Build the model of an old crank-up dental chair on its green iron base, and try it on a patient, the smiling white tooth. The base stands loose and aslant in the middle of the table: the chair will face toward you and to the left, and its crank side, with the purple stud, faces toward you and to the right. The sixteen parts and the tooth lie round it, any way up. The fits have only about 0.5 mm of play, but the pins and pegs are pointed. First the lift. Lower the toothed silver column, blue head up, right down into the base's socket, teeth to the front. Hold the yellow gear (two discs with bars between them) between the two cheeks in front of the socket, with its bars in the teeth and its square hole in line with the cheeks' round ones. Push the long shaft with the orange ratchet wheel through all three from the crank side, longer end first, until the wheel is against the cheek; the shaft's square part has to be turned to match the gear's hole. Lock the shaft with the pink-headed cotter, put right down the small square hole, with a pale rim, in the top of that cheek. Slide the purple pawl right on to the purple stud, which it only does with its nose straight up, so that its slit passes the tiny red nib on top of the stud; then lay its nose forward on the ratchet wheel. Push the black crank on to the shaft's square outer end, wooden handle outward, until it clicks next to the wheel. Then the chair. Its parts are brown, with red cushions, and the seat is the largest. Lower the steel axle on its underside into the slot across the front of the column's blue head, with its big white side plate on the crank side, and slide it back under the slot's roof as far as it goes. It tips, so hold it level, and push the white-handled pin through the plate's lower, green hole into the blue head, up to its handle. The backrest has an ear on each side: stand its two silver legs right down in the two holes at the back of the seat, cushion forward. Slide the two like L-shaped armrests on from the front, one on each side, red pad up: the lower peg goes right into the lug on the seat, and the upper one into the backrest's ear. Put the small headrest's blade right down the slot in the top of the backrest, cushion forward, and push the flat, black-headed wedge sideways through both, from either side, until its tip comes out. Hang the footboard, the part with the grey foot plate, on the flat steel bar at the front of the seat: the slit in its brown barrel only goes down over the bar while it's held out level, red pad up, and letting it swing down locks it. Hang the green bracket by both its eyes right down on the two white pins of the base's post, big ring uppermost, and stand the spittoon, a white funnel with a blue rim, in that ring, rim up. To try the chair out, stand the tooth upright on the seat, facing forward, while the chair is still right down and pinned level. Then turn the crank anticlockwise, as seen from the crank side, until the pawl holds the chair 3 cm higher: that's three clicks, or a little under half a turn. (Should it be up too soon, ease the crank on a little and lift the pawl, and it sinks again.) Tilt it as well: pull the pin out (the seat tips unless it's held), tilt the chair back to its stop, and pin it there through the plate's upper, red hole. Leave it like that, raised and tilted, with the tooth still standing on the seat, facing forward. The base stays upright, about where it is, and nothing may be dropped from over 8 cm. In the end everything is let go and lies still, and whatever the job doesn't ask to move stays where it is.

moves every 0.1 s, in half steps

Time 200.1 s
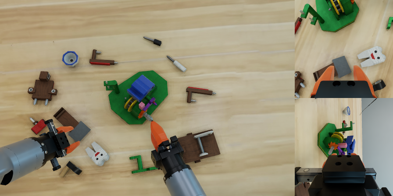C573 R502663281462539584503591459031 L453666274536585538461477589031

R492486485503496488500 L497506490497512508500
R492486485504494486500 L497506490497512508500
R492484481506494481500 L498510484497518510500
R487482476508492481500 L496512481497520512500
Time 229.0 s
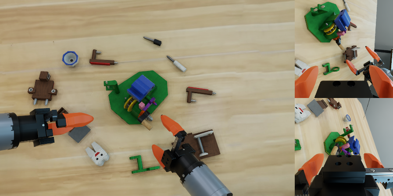C573 R505661278447545572480576438090 L464641276574562526437577496085

R519480496498492498500 L511496495493496493500
R521478497498492498500 L511496495493496493500
R523480497496492498500 L512496498493496493500
R523478497496492499500 L511498495493496495500
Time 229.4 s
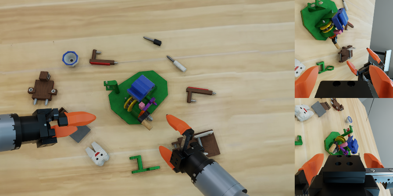C573 R509657277444548567486575435090 L466640276576560525441580489085

R523478497496492498500 L511498495493496495500
R523478497498492498500 L511498495493496493500
R520474499498492500500 L513498496493496493500
R516486498498494500500 L509498495497498496500
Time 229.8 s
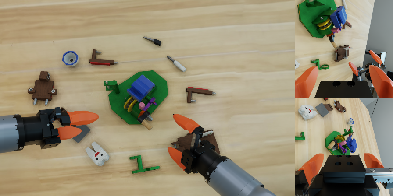C573 R513653276440550563491574433090 L468640275578558525445582483085

R518486500498494500500 L509498495497498496500
R524490499496492498500 L511496495493496493500
R528486502494494499500 L513496496493496493500
R528488500494494497500 L513496496493496495500
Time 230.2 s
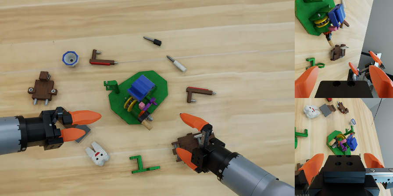C573 R517651276438553557497572430090 L470639275579555525449583478085

R528484502496494498500 L513496494493496495500
R526484501496492499500 L513496496493496493500
R526484501496492499500 L513498496493496493500
R520488503 L508498497497498496500
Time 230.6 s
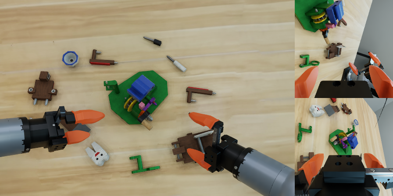C573 R522648276436556552502570428090 L472638274581553525454584472085

R520496503496498499500 L511498495495498495500
R524506499490494497500 L515496494491496493500
R530504504490496499500 L517496494491498493500
R531504506492498499500 L517496494491498491500
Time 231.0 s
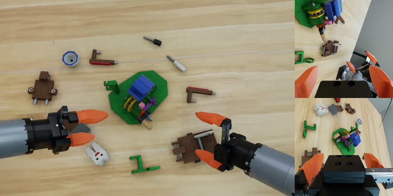C573 R527649275434560546506565424090 L475637273583550525459585466085

R532508504490496497500 L517498496491496491500
R530506502490496497500 L515500494491496493500
R528508506490500499500 L517498492489496493500
R524516503488500498500 L519498492489496491500
